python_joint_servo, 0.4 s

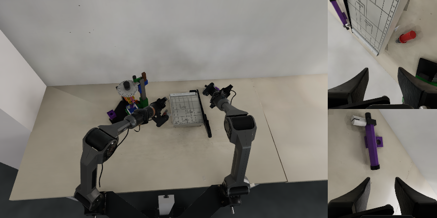R joints 2 119 -77 -64 28 17, 514 -377 65, 57 -42 -71, 38 -63 68, 41. L joints -38 117 -75 68 3 47, 450 -12 91, 65 -40 -64, -25 69 -68, 49. Camera -130 5 992, 53 -3 -85, -6 -100 0
right.servo_j([0.035, 2.082, -1.348, -1.116, 0.485, 0.300])
right.gripper.move(0.041)
left.servo_j([-0.664, 2.050, -1.304, 1.189, 0.060, 0.818])
left.gripper.move(0.049)

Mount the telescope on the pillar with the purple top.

right.servo_j([0.047, 2.260, -1.463, -1.267, 0.461, 0.345])
left.servo_j([-0.602, 2.022, -1.268, 1.235, -0.232, 0.695])
